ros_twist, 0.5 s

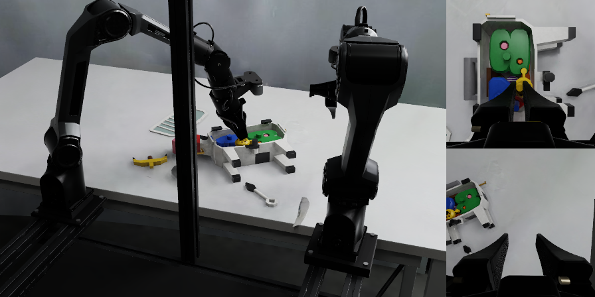R 247 -263 183, 47 6 -88, 13 -99 0, 44. L 289 -17 79, 22 -32 -92, -84 -54 -1, 10. Camera -943 -322 740, 84 24 -49, 27 -96 0

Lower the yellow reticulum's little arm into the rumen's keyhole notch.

right_twist: {linear: {x: 0.000, y: 0.000, z: 0.000}, angular: {x: 0.00, y: 0.00, z: 0.00}}
right_gripper: {position: 0.043}
left_twist: {linear: {x: 0.000, y: 0.000, z: -0.015}, angular: {x: 0.00, y: 0.00, z: 0.00}}
left_gripper: {position: 0.000}
